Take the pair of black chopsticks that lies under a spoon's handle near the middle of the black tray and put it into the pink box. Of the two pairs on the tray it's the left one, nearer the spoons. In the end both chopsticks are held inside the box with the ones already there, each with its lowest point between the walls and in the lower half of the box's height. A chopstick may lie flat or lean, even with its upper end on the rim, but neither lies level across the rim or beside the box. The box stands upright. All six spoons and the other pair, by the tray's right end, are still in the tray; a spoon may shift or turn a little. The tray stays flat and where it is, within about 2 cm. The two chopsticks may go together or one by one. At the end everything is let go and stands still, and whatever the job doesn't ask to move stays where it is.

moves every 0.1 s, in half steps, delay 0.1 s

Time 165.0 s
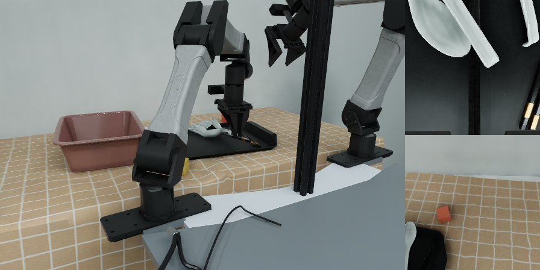C517 R565528533462567564587503549074 L525576476497600503595502532009

L545466420505500491491
L544462430508500489491
L540456437510498489491
L516426452519498494491
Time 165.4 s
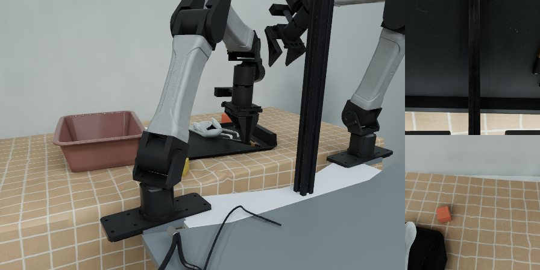C517 R565528533462567564587503549074 L529574460496600500595504531009

L496400464527498501491
L460394481529498504491
L425400492528496508491
L403432496517490511491
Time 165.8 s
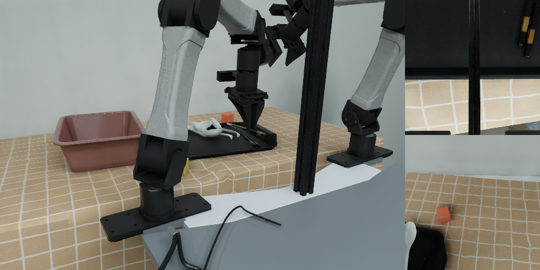C517 R565528533462567564587503549074 L530562454498599512595498531009

L391458501507484513491
L391474506502484513491
L396478504502488510491
L402476502503492508491
